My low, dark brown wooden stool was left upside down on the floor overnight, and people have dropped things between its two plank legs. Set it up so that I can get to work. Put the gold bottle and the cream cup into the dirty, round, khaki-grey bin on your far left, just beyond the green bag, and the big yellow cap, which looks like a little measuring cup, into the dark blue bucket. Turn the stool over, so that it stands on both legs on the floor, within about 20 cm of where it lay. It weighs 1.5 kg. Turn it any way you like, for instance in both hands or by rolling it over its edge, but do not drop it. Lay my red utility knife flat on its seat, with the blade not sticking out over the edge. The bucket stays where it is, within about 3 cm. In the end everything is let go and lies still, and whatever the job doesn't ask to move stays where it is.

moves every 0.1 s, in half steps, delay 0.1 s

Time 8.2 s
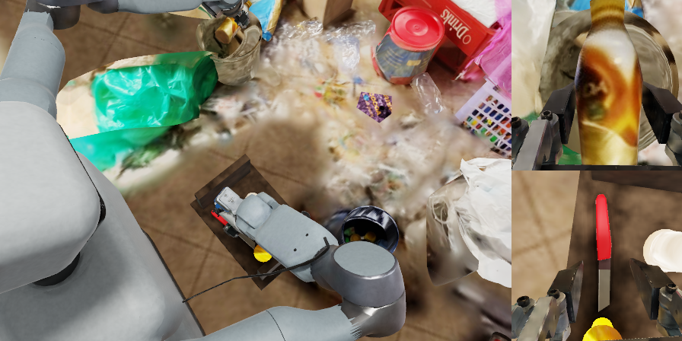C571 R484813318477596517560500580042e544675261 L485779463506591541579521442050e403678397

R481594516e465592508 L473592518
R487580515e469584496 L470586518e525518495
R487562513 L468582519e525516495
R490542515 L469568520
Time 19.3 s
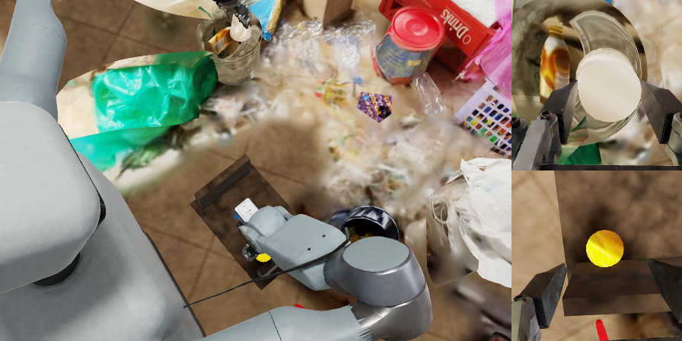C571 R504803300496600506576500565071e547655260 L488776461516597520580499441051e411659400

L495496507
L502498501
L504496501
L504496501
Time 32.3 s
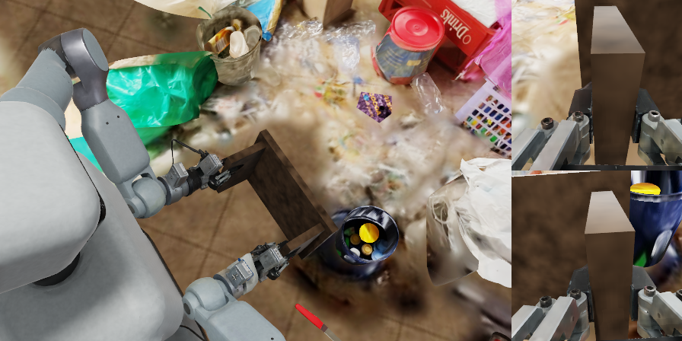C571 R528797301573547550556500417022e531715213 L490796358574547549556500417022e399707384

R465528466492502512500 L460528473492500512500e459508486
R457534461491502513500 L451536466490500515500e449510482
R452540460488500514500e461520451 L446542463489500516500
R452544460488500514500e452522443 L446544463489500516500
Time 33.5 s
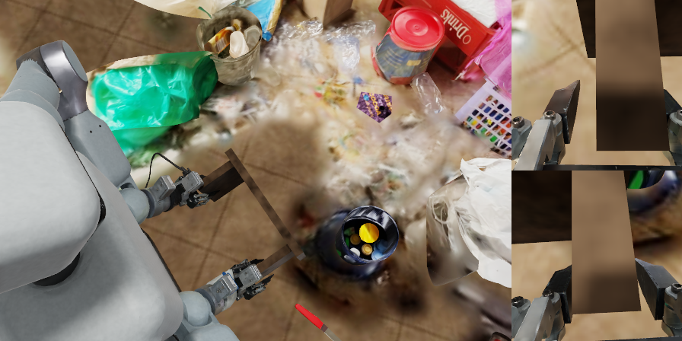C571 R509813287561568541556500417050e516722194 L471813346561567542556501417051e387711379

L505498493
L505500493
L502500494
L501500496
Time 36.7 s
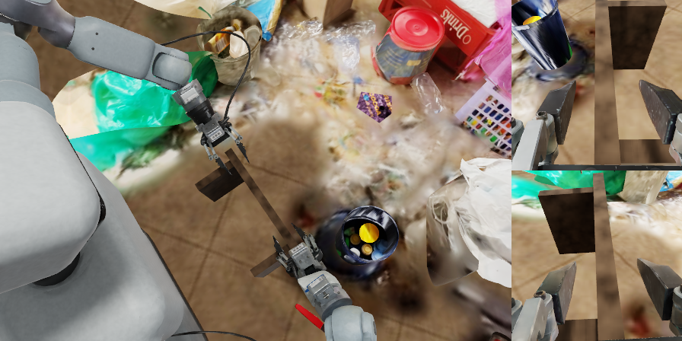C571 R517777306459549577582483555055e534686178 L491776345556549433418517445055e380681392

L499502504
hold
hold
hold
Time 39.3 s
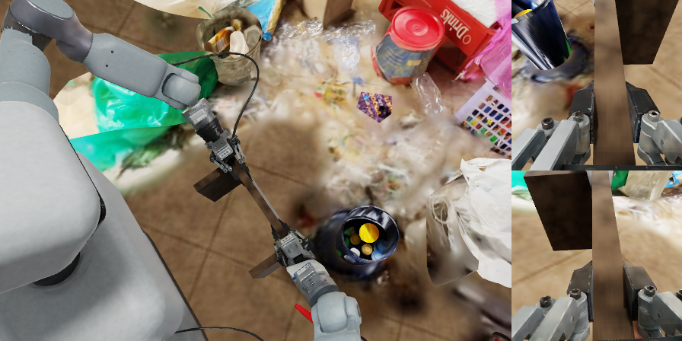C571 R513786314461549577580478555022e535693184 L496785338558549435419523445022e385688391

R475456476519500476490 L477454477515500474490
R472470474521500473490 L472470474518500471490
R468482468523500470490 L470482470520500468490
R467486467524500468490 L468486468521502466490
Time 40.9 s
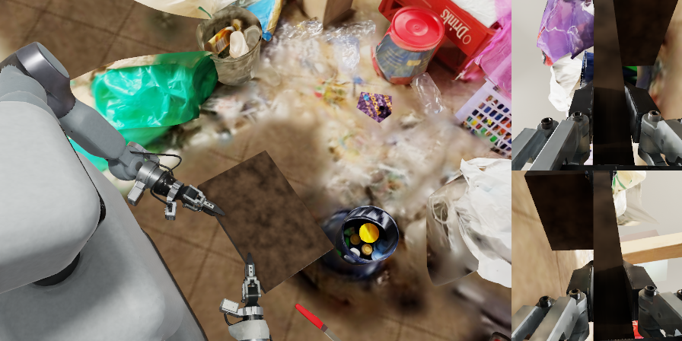C571 R496799294492508599513401509022e514713178 L479799318589508455487599492022e378711374

R507546500514502483490 L505548503512500482490
R509536501512502486490 L505538506510500485490
R506520502506500492533 L504520505506498492534
R504506501502500497533 L504506505502498497534
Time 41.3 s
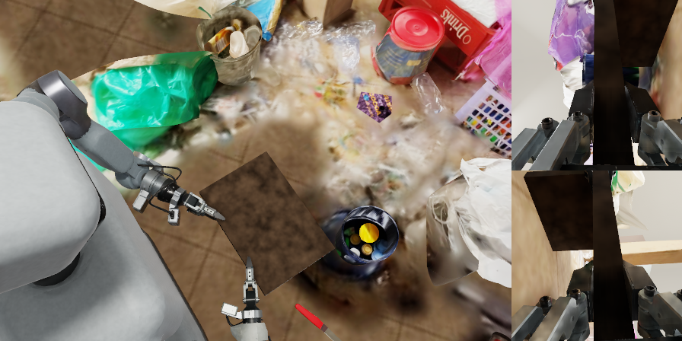C571 R496808293493501600501400501024e509723186 L479808318589501455499600499023e384722366

R503496502503502499529e492504497 L504498505501500498530
R501494506502502501511 L503498502500500500511
R498496503 L503498499
R496496502
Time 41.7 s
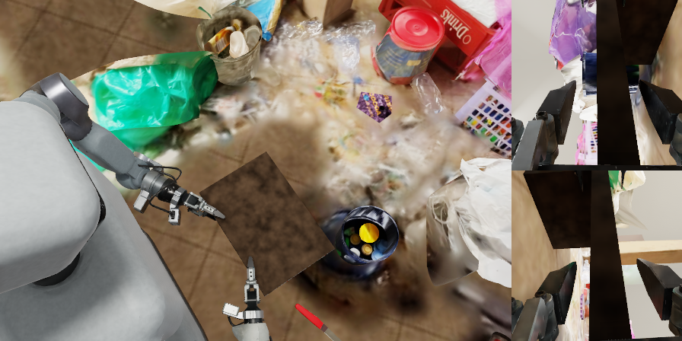C571 R497809293494500600500400500054e508724187 L479808318589500455500600500054e385723365

hold
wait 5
R485502475500486500500 L475502495500512500500
R471504451500472500500 L446502490500526500500
R479490442498472499500 L436492497502528501500
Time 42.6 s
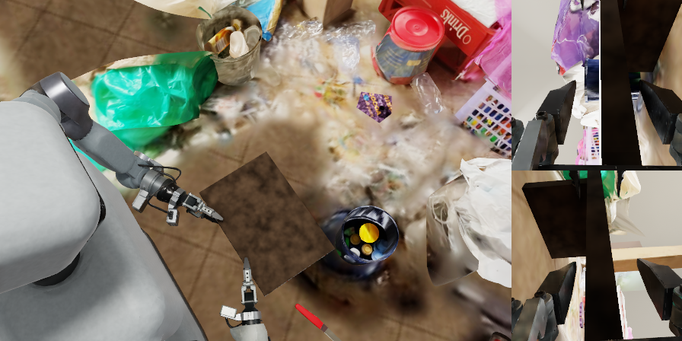C571 R493808291487499599501400499054e509722186 L476808316586499450500600499054e385722366

R482470449499474497500 L441476501502526501500
R505444465486490503500 L464436509501514498500
R532430478473506508500 L488408521
R554434474461516514493 L491402538
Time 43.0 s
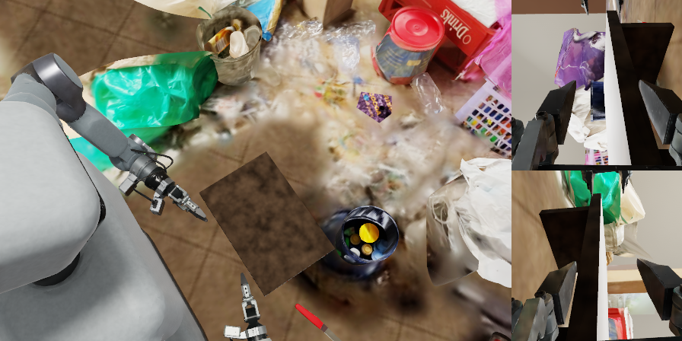C571 R494803280475508597502400509054e516711179 L466801318579501438499600501054e382714374

R560452476451520518493 L489410551e457428534
R568460472446520519491 L488424560e460434526
R570458473446520519494 L488430557
R574458473447520517495 L492458529
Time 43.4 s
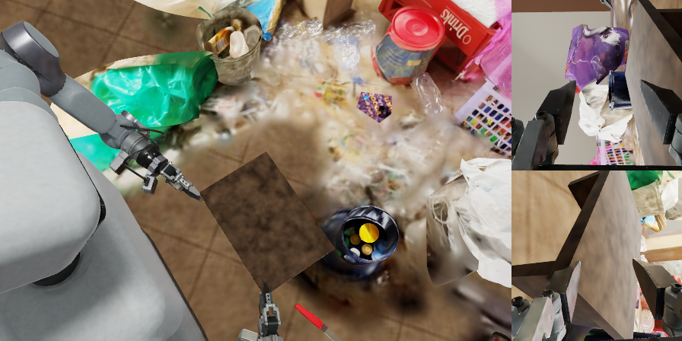C571 R508797272487544589518413546046e521685163 L464784329579500438500600500054e374700381

R576458470447518517500 L500484507
R580462468447518517500 L501496496
R588464468447520514500
R586496470445520513500
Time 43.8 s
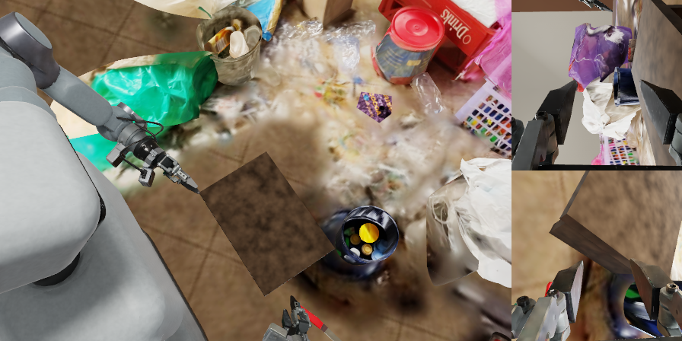C571 R524792262490576564538443573043e520668158 L463780331579500438500600500054e372696383

R586526470445520513500
R580568472447520514500
R578594471448520513500e543604571
R563590475457516509500e533596569
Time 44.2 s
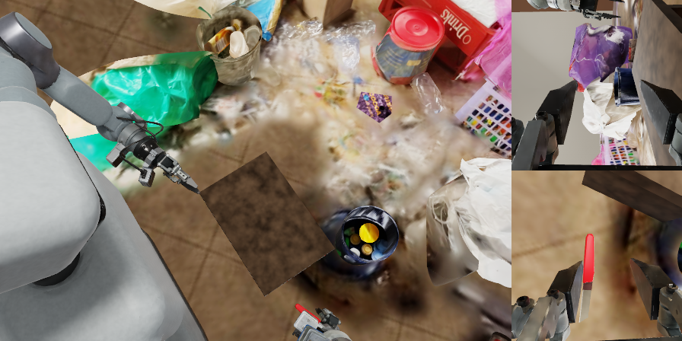C571 R539801255486594530553481583043e526674164 L463780331579500438500600500054e372696383

R551576479467516509500
R530542484482510505500
R518514495493504500500
R506502495
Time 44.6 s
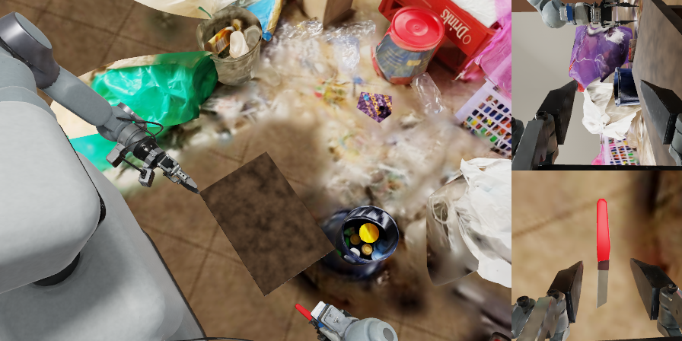C571 R546813252483598513560500580043e530687174 L463780331579500438500600500054e372696383

hold
hold
hold
R498534503
R492568509500502500500
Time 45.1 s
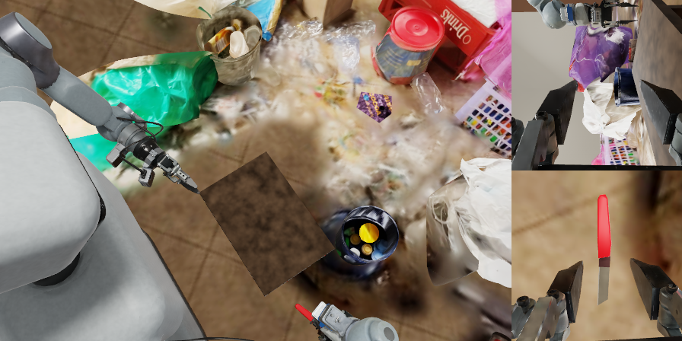C571 R547814252484598512560500580043e530689175 L463780331579500438500600500054e372696382

R481592506
R483598503499504502500
R487582501
R491564499
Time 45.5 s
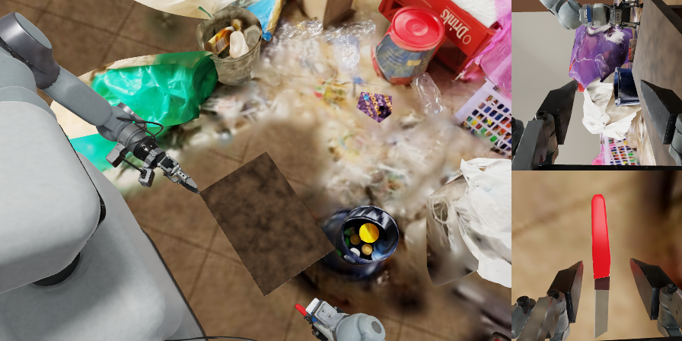C571 R544831255484598513561500579043e530698182 L463780331579500438500600500054e372696382

R496546499
R493538500
R495522497
R498508496
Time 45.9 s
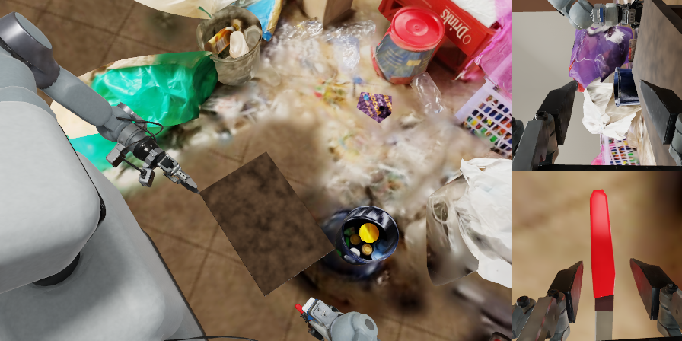C571 R543840255484598513562500579043e530703186 L463780331579500438500600500054e372696382

hold
hold
hold
R498500499500500500464
R498500499500500500464
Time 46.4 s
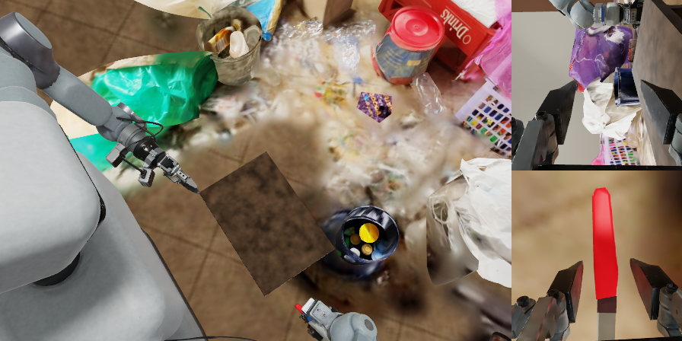C571 R543840255483598513562500579037e529703186 L463780331579500438500600500054e372696382

R500500500500500500475
R500500500500500500487
R498500499500500500487
R498500499500500500487
R500462500500498500490
R500424500
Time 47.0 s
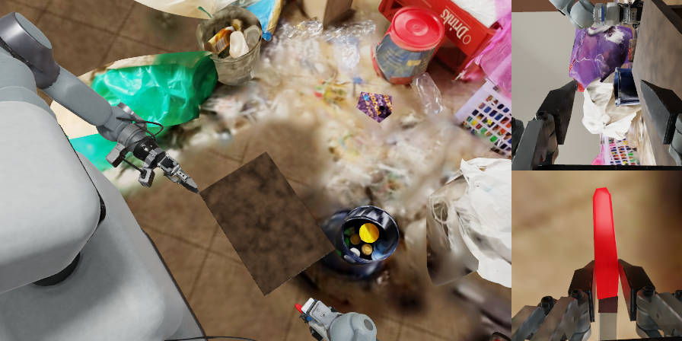C571 R542839254483598512562501579021e530702185 L463780331579500438500600500054e372696382

R505386506501494498490
R501368513503492499490
R500360514503492499490
R500362514503492499490
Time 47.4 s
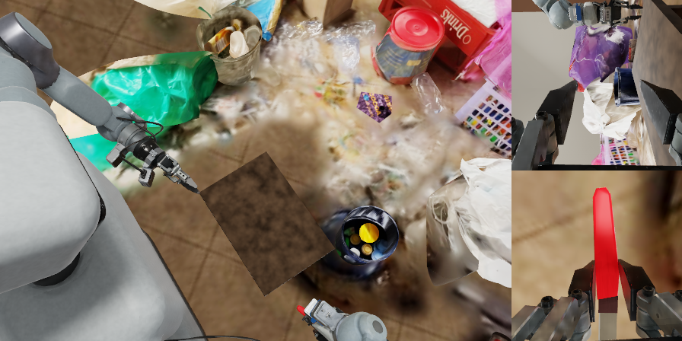C571 R543817253483598511559502581021e531691177 L463780331579500438500600500054e372696382

R483378542504490498490
R466394567504490498490
R442436598504488501490e515528535
R433472614503488499490e520556562
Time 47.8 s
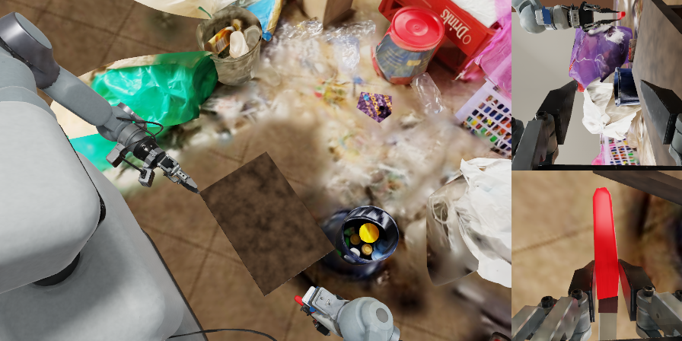C571 R539795261483598510554501584021e532684175 L463780331579500438500600500054e372696382

R421492623503488502490
R427494617502488501490
R432494616500488500490
R431494615500490500490
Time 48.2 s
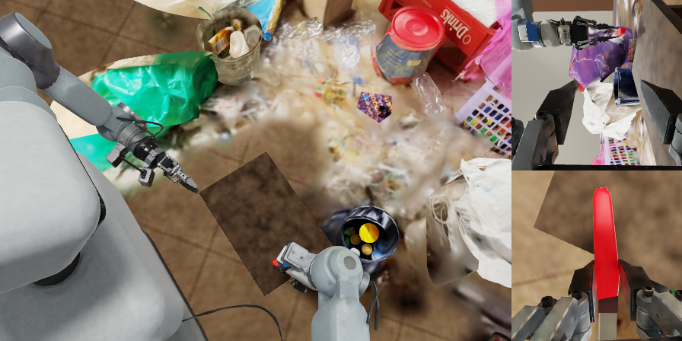C571 R524793285482598510547500588021e536696191 L463780331579500438500600500054e372696382

R432496613500490500490
R433496612500490500490
R451518585500492500490
R469542559
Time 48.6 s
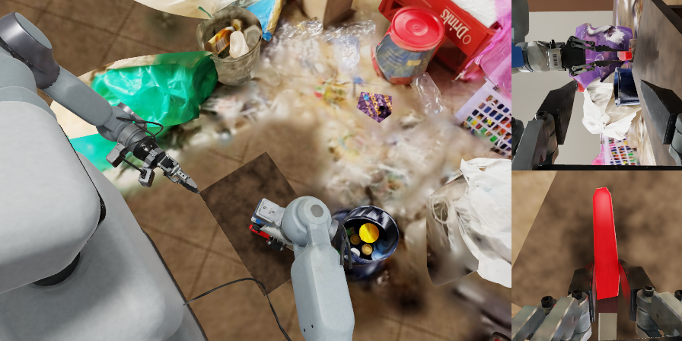C571 R510793308481598509540500591021e539705212 L463780331579500438500600500054e372696382

R487554525e494514537
R490550510e495510521
R502538501
R502528501
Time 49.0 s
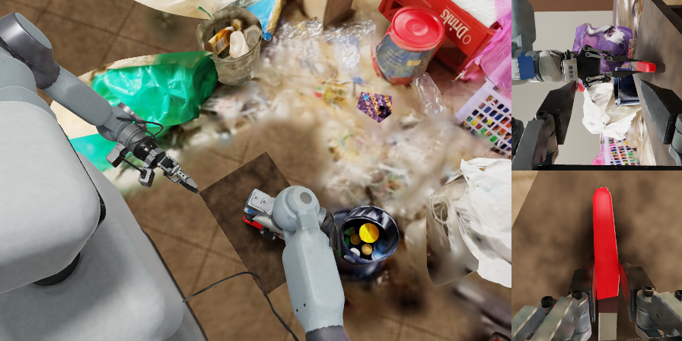C571 R507802313481598508540500592021e537708221 L463780331579500438500600500054e372696382

R498516499500498500520
R498506499500498500520
R499500502500500500516
R499500502500500500505
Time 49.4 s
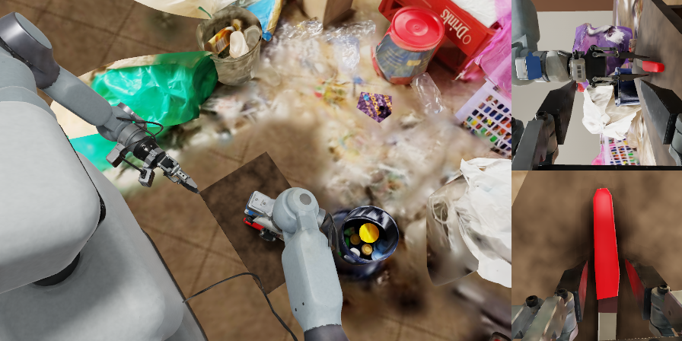C571 R507805313481598508539500592036e537709221 L463780331579500438500600500054e372696382

hold
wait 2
R500470500
R500438500
R512412494
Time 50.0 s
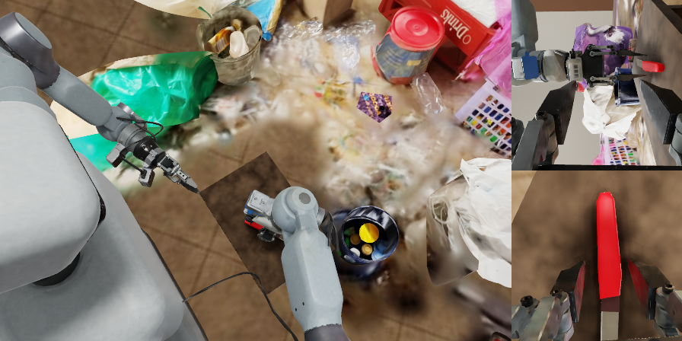C571 R506801313481598507539501592039e537708220 L463780331579500438500600500054e372696382

R521406480
R541426448
R554448425e521438417
R554468421e515440418
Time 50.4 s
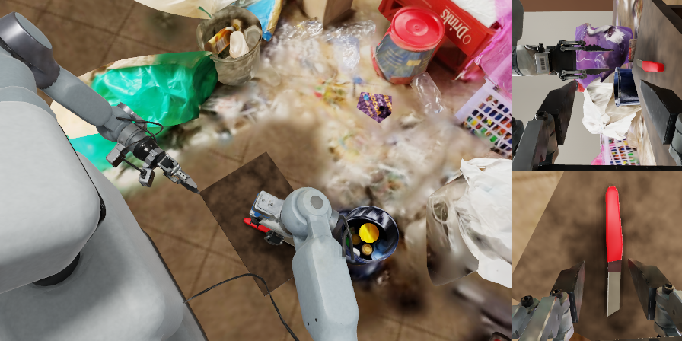C571 R512786305480598508539501592039e541700213 L463780331579500438500600500054e372696382

R548476434
R522488464
R507494490
R498496503
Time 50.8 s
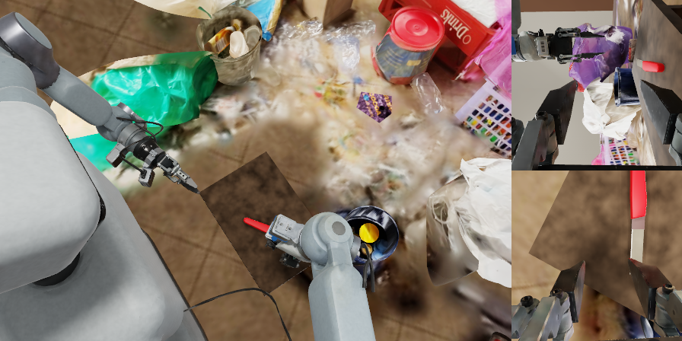C571 R519783294481598507540501592039e543692201 L463780331579500438500600500054e372696382

R501496503
R501496503
hold
hold
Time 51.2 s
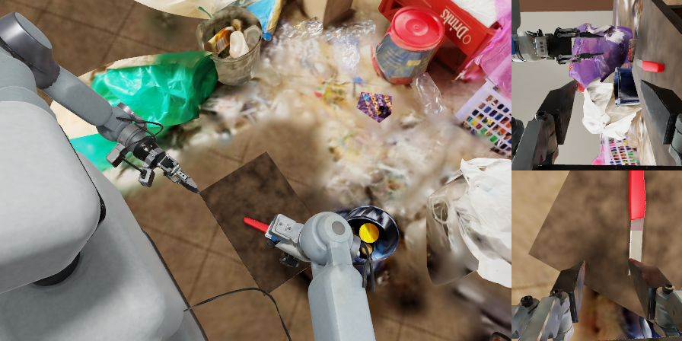C571 R519782295481598508539500592039e543692201 L463780331579500438500600500054e372696382

hold
hold
hold
hold
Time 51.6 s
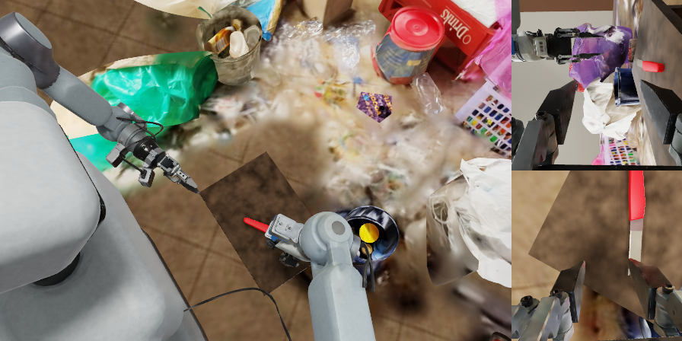C571 R519782295481598508539500592039e543692201 L463780331579500438500600500054e372696382

hold
hold
hold
hold
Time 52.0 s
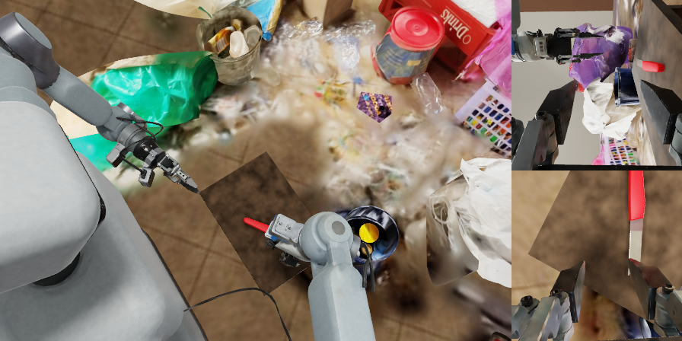C571 R519782295481598508539500592039e543692201 L463780331579500438500600500054e372696382

hold
hold
hold
hold
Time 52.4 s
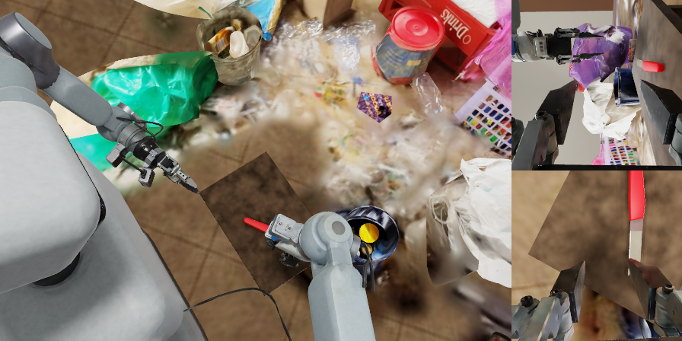C571 R519782295481598508539500592039e543692201 L463780331579500438500600500054e372696382

done
